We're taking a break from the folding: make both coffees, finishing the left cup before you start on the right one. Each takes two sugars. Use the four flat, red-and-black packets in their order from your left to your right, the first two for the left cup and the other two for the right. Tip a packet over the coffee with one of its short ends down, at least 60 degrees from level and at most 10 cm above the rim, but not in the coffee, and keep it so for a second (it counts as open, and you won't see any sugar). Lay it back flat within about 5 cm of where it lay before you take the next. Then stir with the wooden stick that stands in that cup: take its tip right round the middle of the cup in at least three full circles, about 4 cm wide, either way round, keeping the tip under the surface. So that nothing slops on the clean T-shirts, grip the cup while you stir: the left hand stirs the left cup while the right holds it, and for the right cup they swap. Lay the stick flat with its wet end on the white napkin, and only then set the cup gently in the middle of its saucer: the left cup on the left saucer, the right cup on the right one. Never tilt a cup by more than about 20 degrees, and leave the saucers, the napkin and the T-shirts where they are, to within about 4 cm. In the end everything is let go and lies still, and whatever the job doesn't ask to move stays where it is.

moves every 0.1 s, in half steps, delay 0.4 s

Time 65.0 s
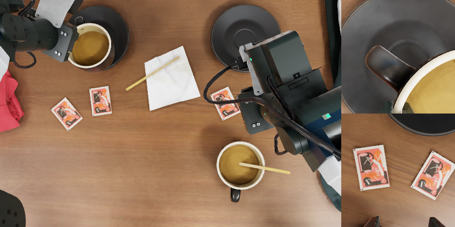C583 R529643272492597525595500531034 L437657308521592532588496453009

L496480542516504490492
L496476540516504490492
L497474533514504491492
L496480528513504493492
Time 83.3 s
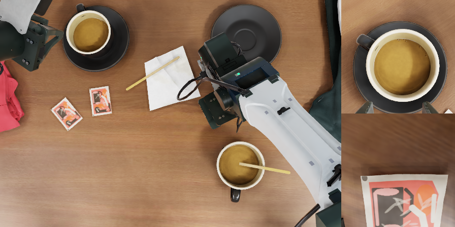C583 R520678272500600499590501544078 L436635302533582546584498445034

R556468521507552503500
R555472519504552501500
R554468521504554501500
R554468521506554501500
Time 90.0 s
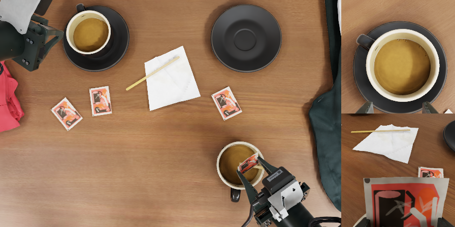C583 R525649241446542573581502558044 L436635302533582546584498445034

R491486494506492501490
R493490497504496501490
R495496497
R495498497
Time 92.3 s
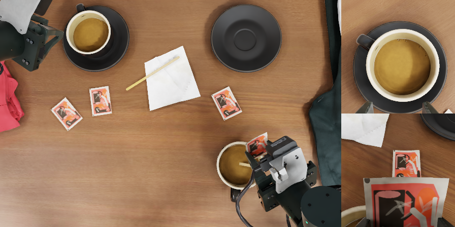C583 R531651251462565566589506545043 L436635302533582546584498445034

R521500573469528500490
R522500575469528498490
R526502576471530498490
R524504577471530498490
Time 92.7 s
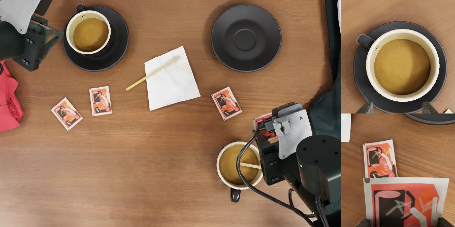C583 R535653260474580554595510531043 L436635302533582546584498445034

R522514567471532496490
R521524559470532494490
R518536545470532494490
R516546538470532492490
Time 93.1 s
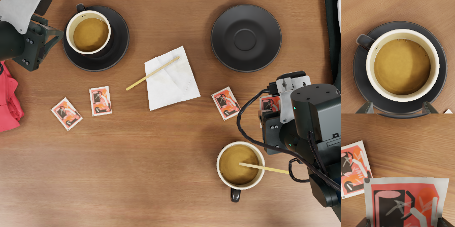C583 R538656268483590540598511518043 L436635302533582546584498445034

R514552530472532492490
R512550526474532493490
R511538524482526494490
R509530525489522496490
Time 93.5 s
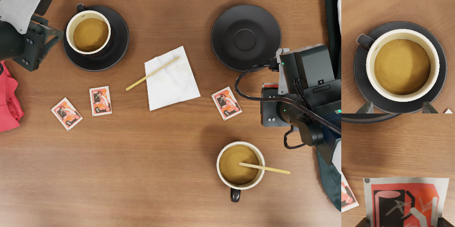C583 R541662273491597522600508502043 L436635302533582546584498445034

R509524523493518497490
R510524518493514497490
R510522516495512497490
R510520518495510497490
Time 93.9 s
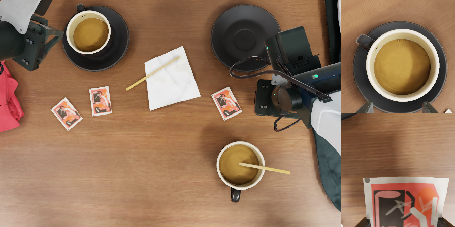C583 R541671274497600507599503490043 L436635302533582546584498445034

R510518518497510496490
R510518518498510498490
R510518516496510499490
R510514516498510498490
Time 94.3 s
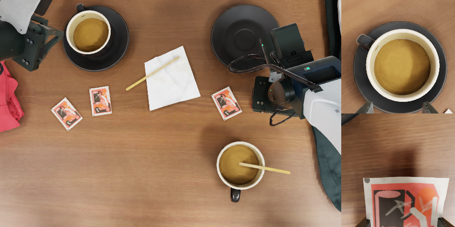C583 R541675275499600503599502485043 L436635302533582546584498445034

R508508517500508498490
R507504515500506500490
R509504514
R507504515
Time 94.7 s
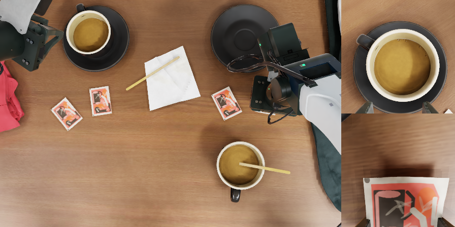C583 R541677275500600501599500483043 L436635302533582546584498445034

R509504514
R506502511
R504502507
R501500504
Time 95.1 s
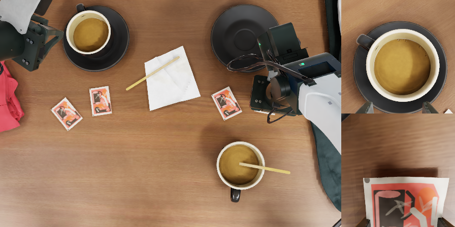C583 R542678275500600501598500482043 L436635302533582546584498445034

hold
hold
hold
R500500500500500498514 L522504479500498500500
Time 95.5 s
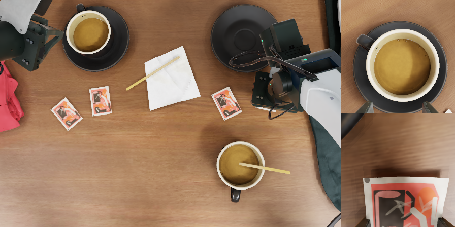C583 R542678277500600501598501481043 L436635302533582546584498445034

R500500500500500498514 L542508458500496500500
R500500500500500500510 L547510449498494500500
R500488500504488501500 L558506443498492500500
R500476500507476505500 L559508441498490500500
R500472498507472505500 L551512442496490499500
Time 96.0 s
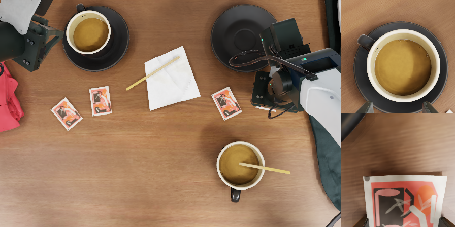C583 R542678277500600501598500480056 L437637300532582547584498446034

R499454494509464506500 L551514442496490499500
R498438490512460510500 L553516442496488499500
R498436488512462510500 L550516445496488499500
R498432480512460510500 L552514444496488499500
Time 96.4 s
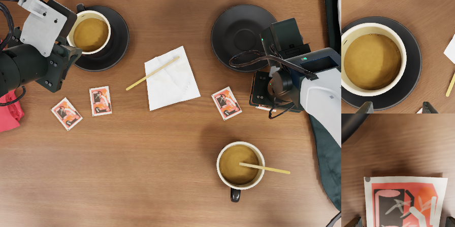C583 R543678277500600501599500486056 L447637291531582548585499447034

R496432470510456510500 L551518440496486501500
R496438470508460511500 L545518443496488501500
R498442462510458510500 L545518443496486501500
R504446450510456510500 L547520441498484500500
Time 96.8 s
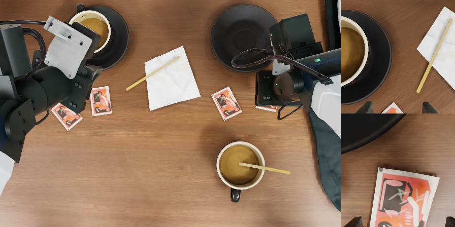C583 R543671279497600507600503500056 L454638284530582549586499449034

R503456448508460511500 L542520446496486501500
R506460441508458511500 L541520444496484501500
R508466431508456511500 L543522444496482501500
R506472433508458511500 L538522447496484501500
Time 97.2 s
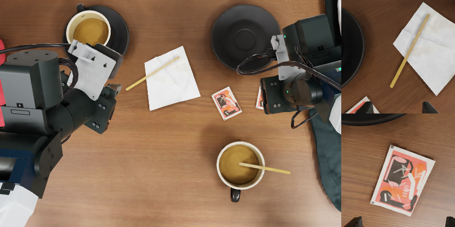C583 R544661274492599510598506519056 L465639275528582550587500451034

R506470431511456512500 L538522447496484501500
R507472425511454512500 L539522445498482502500
R506476431508458511500 L536522449498484502500
R504474432510456510500 L534520450498482502500
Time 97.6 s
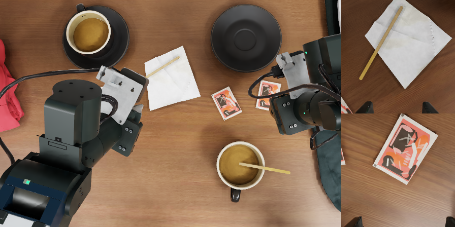C583 R546656267487598513593508536056 L474640266527582550588499453034

R505476427511454512500 L536522447498480502500
R504480430509458512500 L532522450498482502500
R502476432511456512500 L531522451500480502500
R501478426511454512500 L532522448500478502500
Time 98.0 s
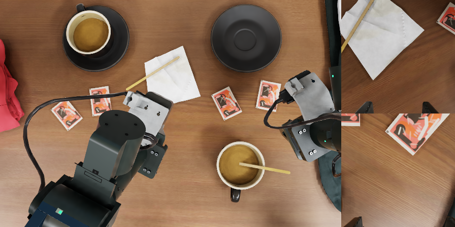C583 R549651259481597514585509552056 L483642258525583550590499456034

R500482433511458512500 L529522451500480502500
R500480433513456514500 L529522451498478502500
R501482428513452514500 L530528447499478504500
R498484433511456512500 L527528455499480506500
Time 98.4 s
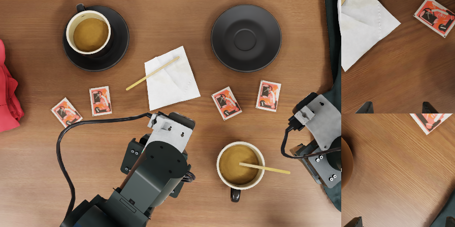C583 R552647249476596514575510566056 L492643249524583551591499458034

R495484436515452513500 L530526459501478504500
R495486436515450515500 L537520462503478504500
R493490446513456514500 L533510471504482501500
R479502470515452513500 L536510497506480499500
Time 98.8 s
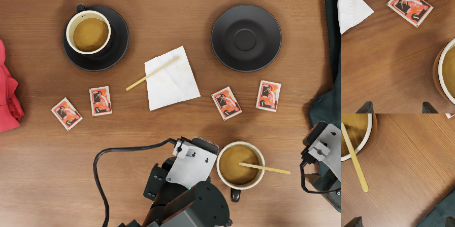C583 R554643239470594513562509578056 L500645240522583551592499461034

R468514486515450515500 L533514513506480499500
R471518488511458514500 L528514515506484501500
R469522496507466513500 L519512523506488499500
R467522501506472511500 L514506530508490498500
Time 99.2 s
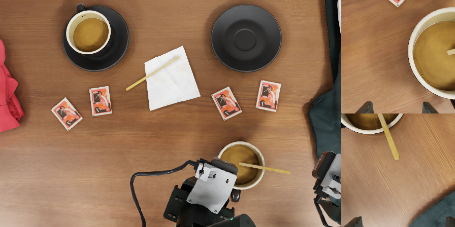C583 R556640233464593512547506588056 L506649233518584551594501466034

R467524501504476511500 L511508532506492499500
R469522496502478512500 L505510532504492501500
R470520494500480510500 L502508530505492503500
R472518494500482510500 L506506527505494503500
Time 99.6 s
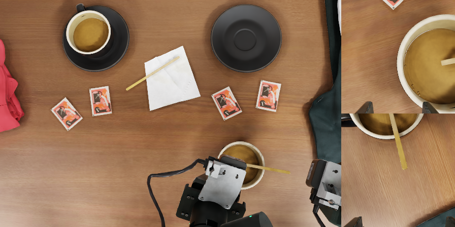C583 R554642234460591511532503595056 L511652235516584552596501471034

R472518494500482510500 L505506525504496501500
R472516494502484510500 L503506526504496501500
R474514493502484510500 L503506524
R477512488500488510500 L504504518
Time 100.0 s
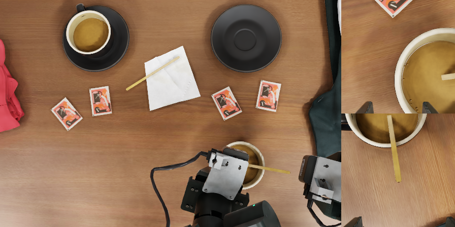C583 R551644236458590509526502597056 L511654238514584552596501473034

R479512486500490508500 L502502512
R480510484500490508500 L502500510
R482508483500492508500 L502500510
R482508483498492509500 L502500510
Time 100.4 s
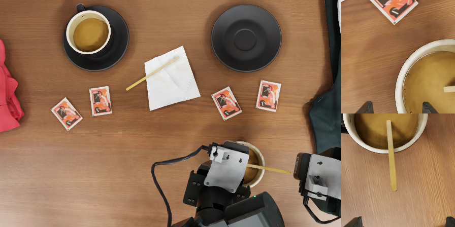C583 R550645238457590509522501598056 L512655241513584553597501475034

R482508481498492509500 L502500510
R485506487499494506500 L500500508
R490502492501496504500 L499500506
R495498497 L499500504
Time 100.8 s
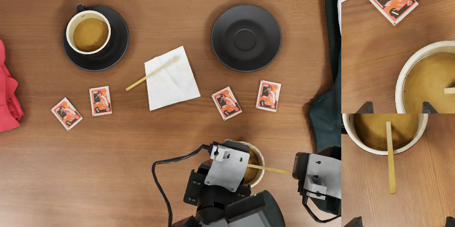C583 R550646238456590508521501598056 L512655241513584553597501475034

hold
hold
hold
hold
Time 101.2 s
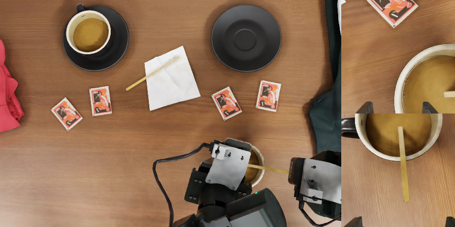C583 R548647236454589506518503598056 L512655241513583553597501475034

hold
hold
R493518506500498500486 L504514507
R484534510500498500486 L507528515
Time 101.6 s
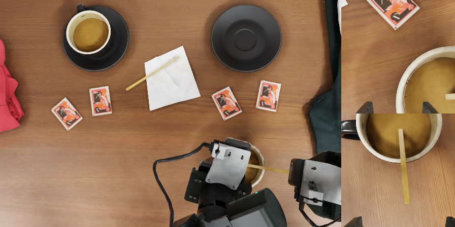C583 R548646236454588507518502598056 L512655242513583554597502475034

R486530503496498501493 L502526510
R487534499492502500500 L497532505
R488534502492502500500 L496530503
R486536503490504500500 L494536501
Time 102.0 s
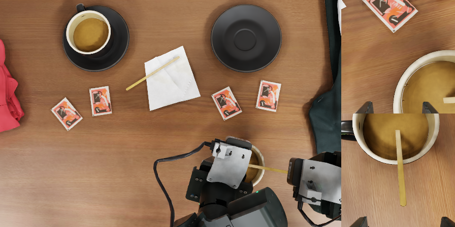C583 R547647237453588508516499599046 L513655243514582555597501475034

R494528499490504500500 L489534496495502505500
R496524499492504500500 L486534491495502505500
R494522501492504500500 L483536489495502505500
R492524502492504500500 L483540487493502508500
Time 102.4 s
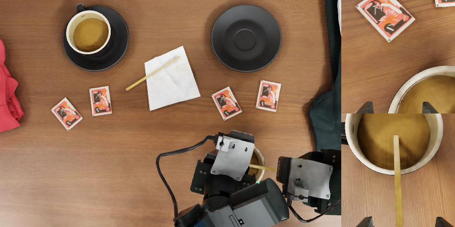C583 R544652238453588508513498599043 L515659246514581556597500476034

R494526499492504500500 L481542488493502508500
R496524499492504500500 L481540488493500508500
R496524499491504498500 L481538488493500508500
R496520499491504498500 L481534488493500508500
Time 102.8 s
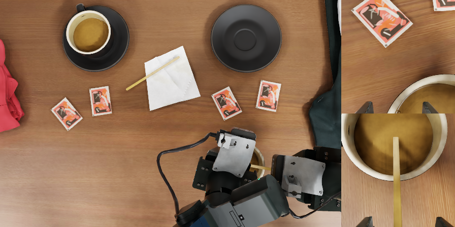C583 R543655239453588507513498599043 L516660247515581557597499476034

R500514498491506498500 L481528488495500505500
R502512498491506498500 L481524486495500505500
R504510499494506499500 L479524486493502506500
R504510499494504499500 L479524486493500506500
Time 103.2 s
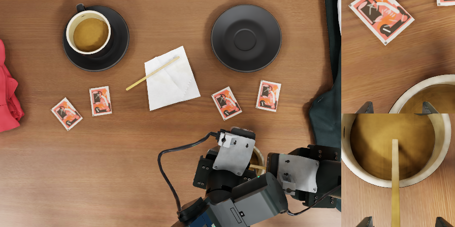C583 R542657239453588507512499599043 L516663247514581557597500476034

R504510497494504499500 L479524486493502506500
R504506499496504499500 L487518486495502505500
L494512489
L498504492
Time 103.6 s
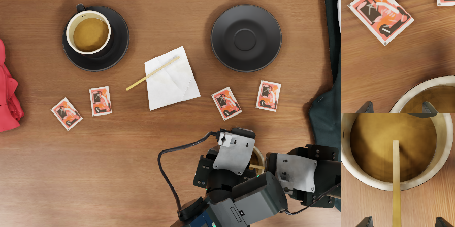C583 R541658239453588506512499599043 L516663247514581557597500476034

L501504494
L501502496
hold
R500500502500500500460 L500500498500500500466
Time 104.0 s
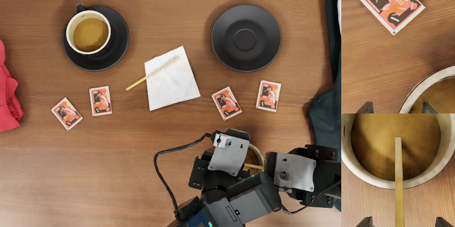C583 R541659239453588505514502599043 L514666246512583555597502476034

R500500502500500500460 L500500500500500500466
R500500502500500500481 L498500500500500500487
L500500500500498500491
L500500500500500500491
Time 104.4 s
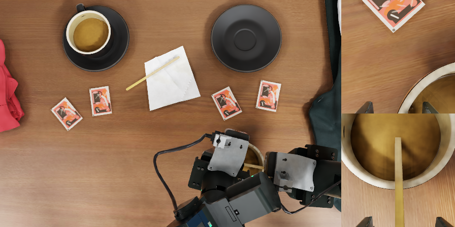C583 R541659239453588505514502599019 L514666246513583554597501475013

L500500500500500500491
hold
hold
hold
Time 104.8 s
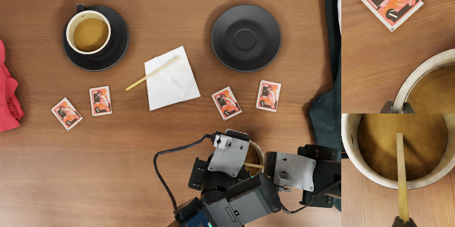C583 R541659239453588505514502599004 L514666246513583555597502475010

hold
R505490503498504500497
R513480503496508499497
R515476505485520499497
R516474507481532498497
R511476504477540499497
R508480500473544498497
R502480498471548498497
R498482498471550496497
R493482495469550496497
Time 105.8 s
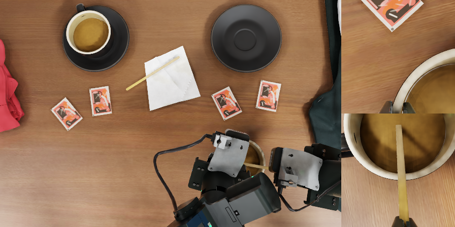C583 R543656237454589501525513596004 L514666246513583555597502475010

R489482496469550496497
R485480497469548496497
R483482497469548496497
R483482497469548496497
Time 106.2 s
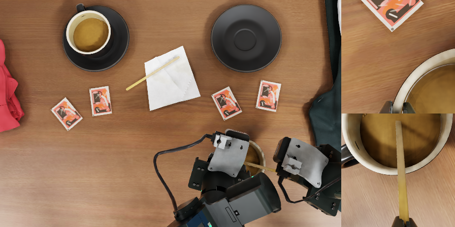C583 R544655236454589497547527584004 L514666246513583555597502475010

R481482498469548496497
R480482500469548498497
R478480503469548498497
R476480503467548499497
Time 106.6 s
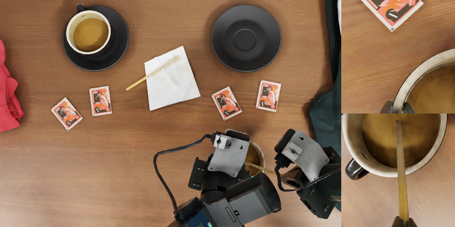C583 R542653234455589492565539565004 L514666246513583555597502475010

R474478503467548501497
R475480505467548501497
R475478505467548501497
R475478507467548501497
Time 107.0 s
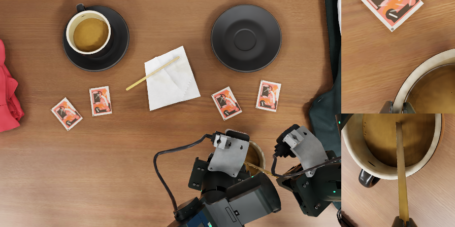C583 R539652233454588488578546541004 L514666246513583555597502475010

R473478510467548501497
R486482511482540494497
R499484513498530488497
R512482508502520481497
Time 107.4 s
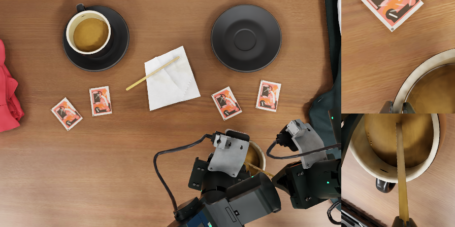C583 R537650233452586484585550513004 L514666246513583555597502475010

R521478504505514474497
R522476497499506476497
R523474493493502477497
R515478493489494486497
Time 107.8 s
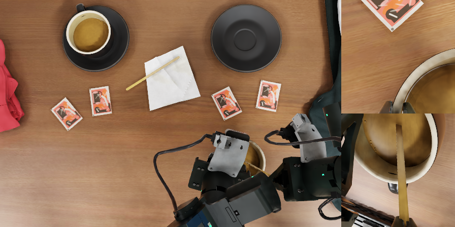C583 R536649234452586483588548495004 L514666246513583555597502475010

R509484494484490493497
R497494495485486505497
R489498498491482514497
R484502499499484523497
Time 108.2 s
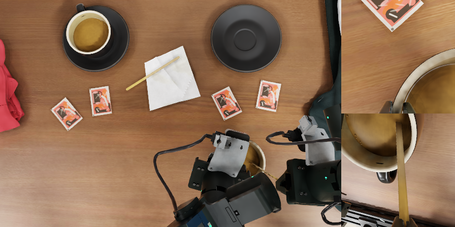C583 R539646231461590479592538489004 L514666246513583555597502475010

R477502507506488527497
R477504515516494525497
R476510513519500521497
R487510507519506510497
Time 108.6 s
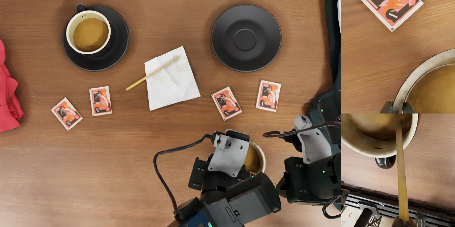C583 R538647230459586468591540490004 L514666246513583555597502475010

R497502505519510504497
R507492505519512492497
R516492501513514485497
R525492493505512476497
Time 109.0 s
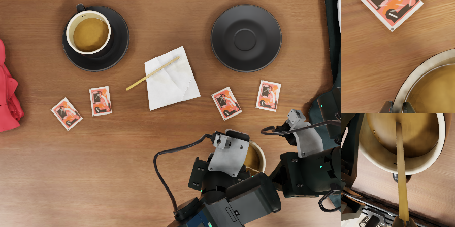C583 R534649234451584476587550495004 L514666246513583555597502475010

R530494486498510472497
R528492478490504473497
R525484481487498478497
R512480491487492488497
